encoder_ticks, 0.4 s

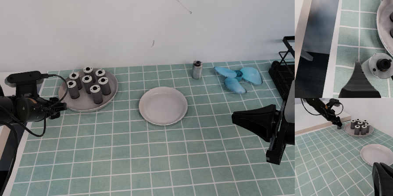R joints 4 82 -31 -79 -55 46, 297 -122 193, 49 81 -32, 85 -52 -1, 0. L joints 6 111 -60 0 1 -2, 472 340 39, 65 7 -76, 10 -99 0, 43. Camera 18 36 566, 67 3 -74, -1 -100 -5
2090,2981,1700,1150,1424,2567,0,2121,3316,1363,2043,2060,2027,43

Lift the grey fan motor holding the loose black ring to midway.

2090,2981,1700,1150,1424,2567,0,2120,3331,1441,2056,1862,2017,44
